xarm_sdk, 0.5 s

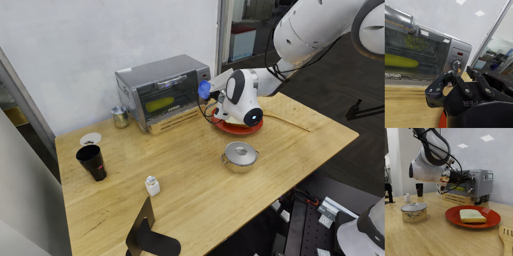R 671 -314 177, 77 -62 -16, -55 -76 34, 40. Camera 324 431 615, 39 -65 -65, -86 -51 0
arm.set_servo_cartesian([671.3, -313.8, 176.5, 115.3, -67.8, 27.2])
arm.set_gripper_position(387)

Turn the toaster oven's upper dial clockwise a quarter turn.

arm.set_servo_cartesian([680.4, -318.6, 177.3, 117.3, -69.8, 25.9])
arm.set_gripper_position(386)
